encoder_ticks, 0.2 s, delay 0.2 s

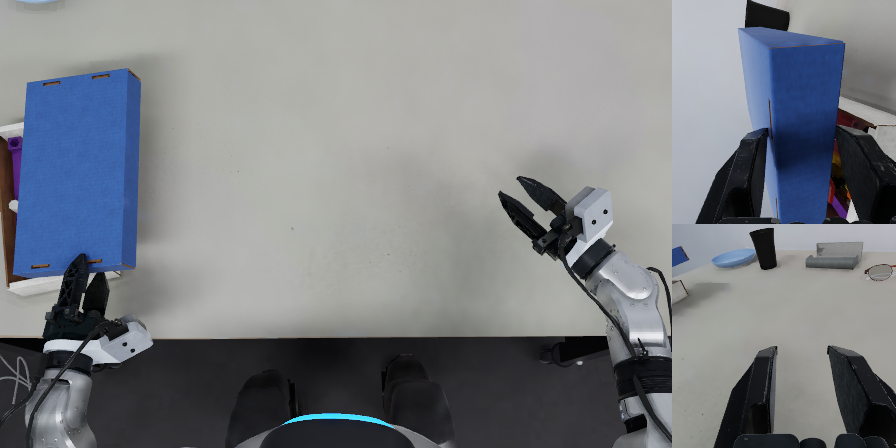R joints -12 -68 21 9 71 -2 40, 344 -205 138, 73 67 -16, 65 -75 -15, 30. L joints 23 20 48 -21 34 -31 -40, 237 311 112, 97 0 -23, -23 -21 -95, 38. Camera 60 6 938, 28 1 -96, 3 -100 0
1914,1279,2289,2151,2859,2023,2504,30,2312,2270,2596,1812,2436,1692,1598,38

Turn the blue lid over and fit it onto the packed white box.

1914,1279,2289,2151,2859,2023,2504,30,2298,2258,2608,1815,2581,1716,1648,0
